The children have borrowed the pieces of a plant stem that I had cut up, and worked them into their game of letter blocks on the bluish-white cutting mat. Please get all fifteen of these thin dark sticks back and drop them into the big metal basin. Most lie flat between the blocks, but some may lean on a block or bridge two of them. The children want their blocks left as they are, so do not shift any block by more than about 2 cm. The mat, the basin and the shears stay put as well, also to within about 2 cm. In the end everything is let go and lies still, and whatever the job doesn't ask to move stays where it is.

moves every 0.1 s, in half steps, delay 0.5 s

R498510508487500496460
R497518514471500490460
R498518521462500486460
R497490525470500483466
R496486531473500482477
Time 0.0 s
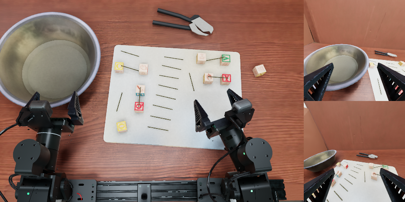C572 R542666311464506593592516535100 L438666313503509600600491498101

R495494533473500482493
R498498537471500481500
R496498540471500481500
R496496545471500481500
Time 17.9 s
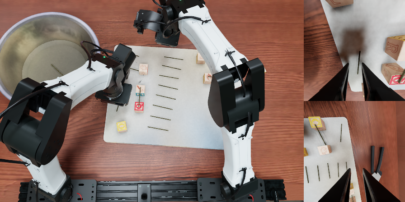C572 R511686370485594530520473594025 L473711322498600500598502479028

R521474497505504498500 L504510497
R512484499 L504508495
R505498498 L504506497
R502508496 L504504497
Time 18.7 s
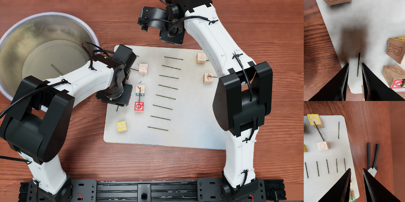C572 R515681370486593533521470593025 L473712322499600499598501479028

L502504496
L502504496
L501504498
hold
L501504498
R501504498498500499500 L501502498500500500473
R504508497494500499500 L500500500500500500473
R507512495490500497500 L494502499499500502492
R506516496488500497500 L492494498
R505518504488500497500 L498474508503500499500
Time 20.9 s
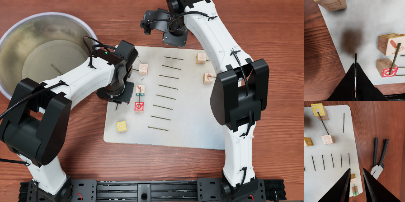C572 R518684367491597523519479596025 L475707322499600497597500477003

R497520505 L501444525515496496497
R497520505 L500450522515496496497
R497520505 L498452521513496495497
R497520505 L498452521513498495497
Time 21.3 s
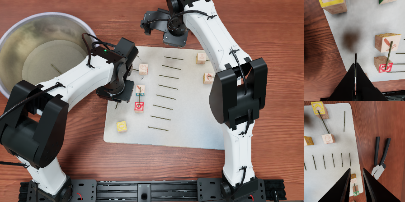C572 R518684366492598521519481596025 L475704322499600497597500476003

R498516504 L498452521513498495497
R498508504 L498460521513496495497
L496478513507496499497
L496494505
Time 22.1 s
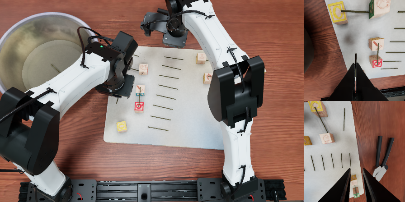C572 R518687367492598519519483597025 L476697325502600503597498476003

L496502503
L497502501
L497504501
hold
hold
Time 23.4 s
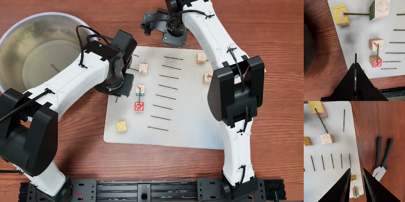C572 R518687367492598519519483597025 L475695325501600503597499477003

R506510496493500496500 L461426530501486498497
R504508497495500497500 L472444526502490496497
R504510497495498497500 L464466529501488498497
R506510496493498496500 L450484529496486500497
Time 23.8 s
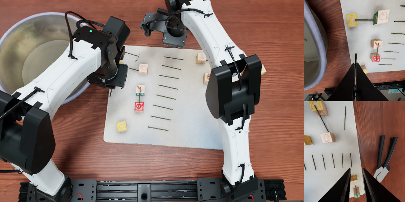C572 R518688367493599516519486597025 L472687327500600501598500482003

R507512495491500496500 L439488534493484501497
R507516495491500496500 L432498538493484501497
R507518495493500496500 L431508540496486500497
R508520493493500496500 L436530535496484500497
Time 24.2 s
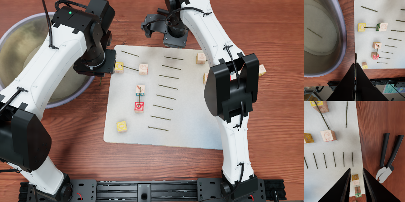C572 R519690366495599511519490598025 L465675332500600501600500492003

R508522493493500496500 L439546530495484502497
R507526490491498496500 L444554528493482501497
R506534492493498496500 L448566528495480502497
R505540494494498495500 L455576524496476503497
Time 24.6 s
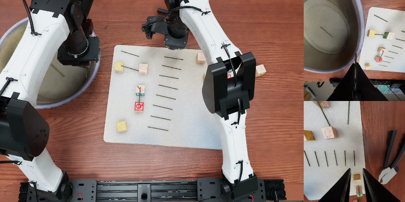C572 R520692364497600506518495598025 L453672338500600499600500505003

R506542492494500495500 L461578516496476503497
R507542490493500496500 L474566498492482503497
R508552488491500496500 L478562494492484503497
R507556490494500495500 L484556497495484502497
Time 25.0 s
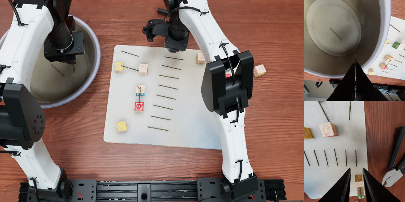C572 R521695363498600501518499598025 L442677343499600496599501517003

R508558488494500495500 L483556494493484501497
R507554486493500496500 L485554490492486503497
R507546486494500495500 L489550490493488501497
R507540486495500496500 L491544491493490501497
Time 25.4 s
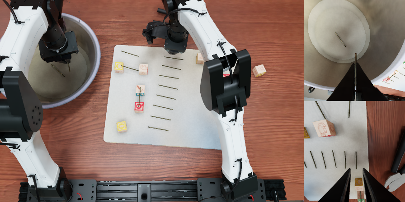C572 R521698364499600500518500598025 L436685347499600498596502527003

R507538486495500496500 L492540489493492501497
R507534486494500495500 L494540490493494501497
R505530489495500496500 L495538488493494501497
R505534494495500496500 L495540488493494501497
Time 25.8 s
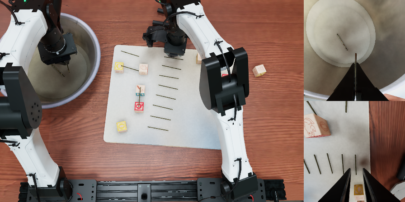C572 R521705364499600500518500598025 L433691349498600498593503535003

R505528494 L495536488493496501497
R505524489495500496500 L495530487493498501497
R505516494 L498526486494498499497
R505512494 L500526487494500499497
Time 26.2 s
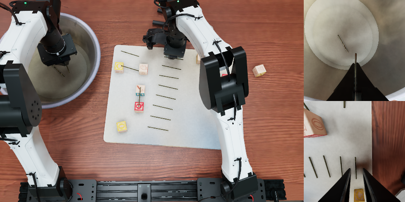C572 R521708364499600500518500598025 L432694349498600498592503539003

R505510494 L500524487494500499497
R505512494 L502524487494500499497
R506512492 L501520489
R504510491 L501512494
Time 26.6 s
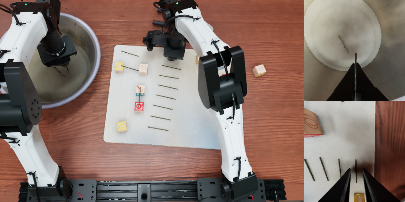C572 R521711364499600498518502598025 L431695350497600498591503541003

R504504495 L502506496
R504504495
R502504496
R503504495
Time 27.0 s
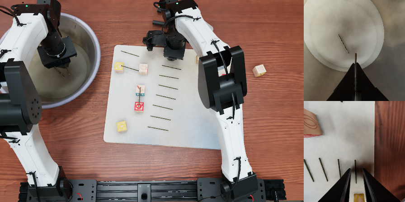C572 R521711364499600499518501598025 L431697349497600496591504541003

R502504496
R502504496
R502504496
R502504496
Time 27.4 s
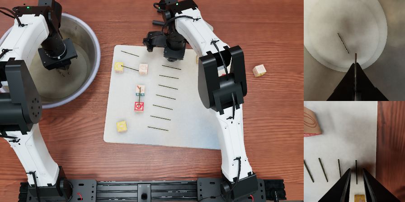C572 R521712364499600498518502598025 L431699348497600495591505541003

R502502496
R504504497
R504504497
R501502498500500500474 L496490507506500501525
R499500502500500500474 L492482516513502502525
R498500495497500501492 L488470505511504501515
L484456492509504500500
R495480506503500504500 L481442480508506502500
R493458519507500504500 L482432473506508501500
R492430516507500504497 L485436468504508500500
R489400526511500505497 L485444468504508502500
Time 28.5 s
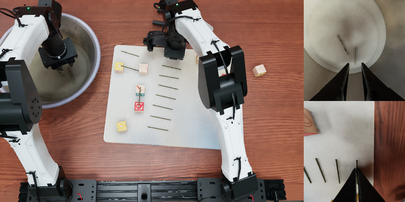C572 R522712365500600500518500598003 L430699349497600497591504542027

R486392533514500507497 L487454471502508501500
R464400524518500513497 L485452466502510501500
R445414508518500518497 L483450463502510501500
R425418499518502522497 L481448462504510502500
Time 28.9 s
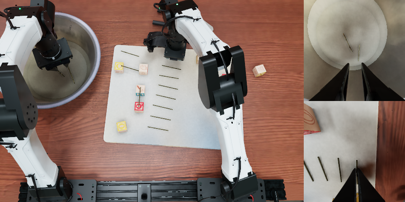C572 R522711363502600497518502598003 L428694346497600498591503541027

R403408497523502527497 L482448469506510501500
R391402495523504531497 L483452472506510501500
R391404495524504534497 L483456472505510503500
R397410496522506533497 L485460472505510503500
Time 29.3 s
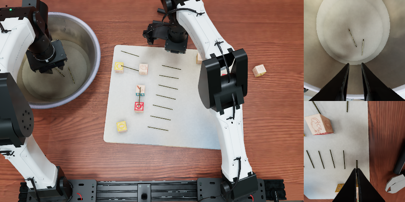C572 R522701364502600498518502598003 L426691342497600497592504540027

R398410494520506532497 L485462471504510502500
R396408494520506532497 L484462470504510502500
R394408497522506533497 L484464470505510503500
R392400498523506536497 L484464470505510503500
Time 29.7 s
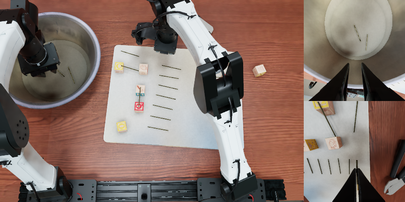C572 R511696362496600503517497598003 L423685336497600498592503538027

R393394496524506536497 L485464468505510503500
R394390497524504536497 L485466468505510503500
R394388493524504536497 L485468468505510503500
R393390492523504536497 L485468466505510503500
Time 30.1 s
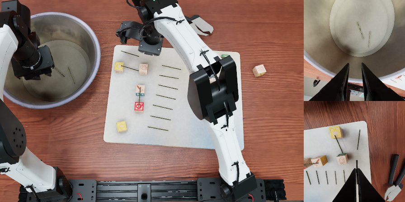C572 R498693361488599510519493598003 L421682333497600498593503536027

R393388492524504536497 L485468466505510503500
R391388491524504536497 L485468463505510503500
R391388491524506538497 L485468463505512503500
R397390492524506536497 L485470462504512502500
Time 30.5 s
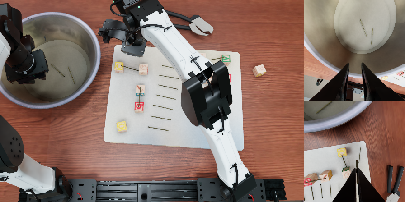C572 R484688360479596518521486597003 L418679329497600500594503534027

R396402494523508536497 L485472462504512502500
R398416494521508535497 L485472462504512502500
R403428497517508533497 L487474463505512503500
R409456500515508529497 L489474463505512503500
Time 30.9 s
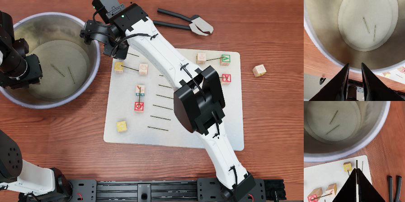C572 R469685358470592525523482596003 L416677324496600502595503532027

R411484503509510527497 L489474463505512503500
R415508501506510525497 L488474465504512502500
R420522501502510523497 L489476463504512502500
R422522500502510523497 L491476464506514501500
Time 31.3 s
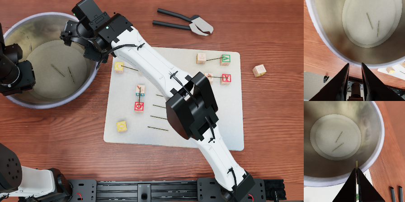C572 R454681356460585533527477593003 L413674319496600502596503529027

R429524499501508521497 L493478465504512500500
R446508500503506517497 L497480474504512500500
R451498500504504515497 L500482478504510500500
R454486504507504517497 L502484479504510500500
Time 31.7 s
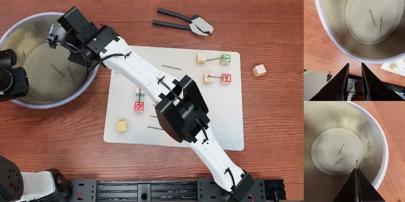C572 R442684356452579538532475591003 L410672314495600504596504527027

R454486504507504517497 L502482479504510500500
R458486499505502516497 L503484481503508499500
R462488497505502513497 L503486484503508499500
R465488498503500513497 L503486486503506499500
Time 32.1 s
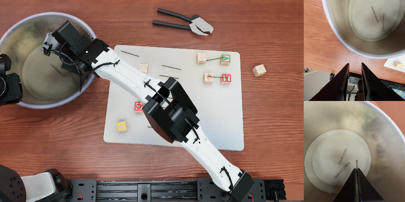C572 R434694355450577539536477590003 L408671310495600505597504524027

R470490498502500510497 L504486487504506500500
R470490498501500512497 L504486487504506500500
R464480500505500513497 L504486487503506499500
R462470499506500514497 L504486487503506499500
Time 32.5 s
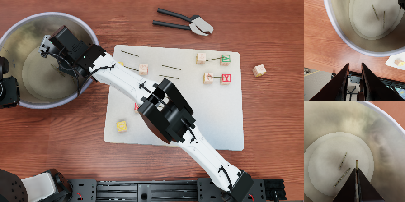C572 R430697356447574542539477589003 L407670307494600506597504522027

R467468499505500513497 L505486489503506499500
R471466499505500513497 L506486492504506500500
R474462503503500513497 L506488492504506500500
R475464501504500511497 L506488492
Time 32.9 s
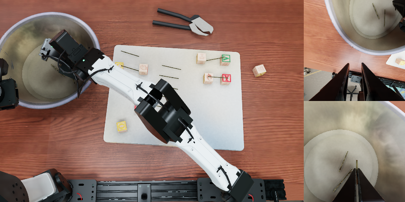C572 R429701356448574542539477589003 L406669306494600506598504522027

R478464500504500511497 L506488492
R477462502504500511497 L506490496
R477462502504500511497 L503494499
R481468502503500508497
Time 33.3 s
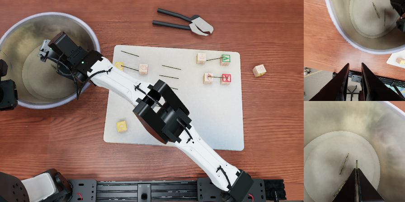C572 R427702356446573543539477589003 L406669306494600506598504521027

R491484500
hold
R503506499
R503506499
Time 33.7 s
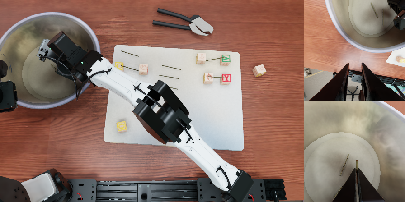C572 R426701356445572543540477589003 L407668305495600508598504519027

hold
hold
hold
hold
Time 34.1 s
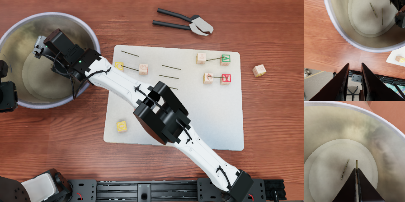C572 R424697356443570544541477588003 L407668305495600508598504518027

hold
R504472511505502504524 L524504505
R506444523507506508524 L548512510498502499500
R507438526509508509517 L550514507
R526420528505508507500 L557522506495500497500
R550406529502508505500 L565526508
R566388534502508505500 L573528511496500500500
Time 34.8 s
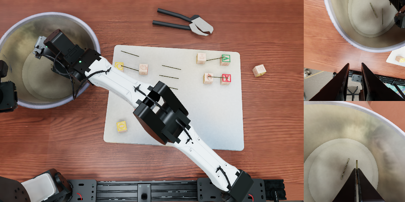C572 R424697356443570544541477588003 L407668305495600508598504519027

R578370536502506505500 L572526513
R582378527499504502500 L569526514497496501500
R583400516496500498500 L569526514497496501500
R584422510495496496500 L567528513
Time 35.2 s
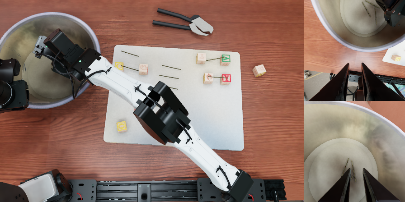C572 R426698356445571544542478588026 L416669306496600507599502515027

R586432507496494494500 L567532513495496502500
R584432506496494494500 L565534512492496503500
R586434507498492495500 L563536513492496503500
R589438506499492493500 L565534514494496504500
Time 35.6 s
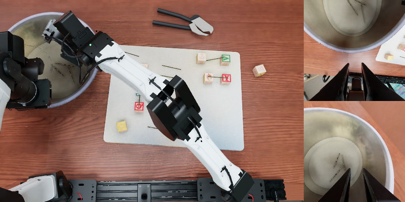C572 R438686362450574545547479586026 L429672308498600507599501511027

R591444505499492493500 L565534517496498505500
R593452506502492492500 L569532518
R593458506502490492500 L570532521496498503500
R591464505503490490500 L568526525498498504500
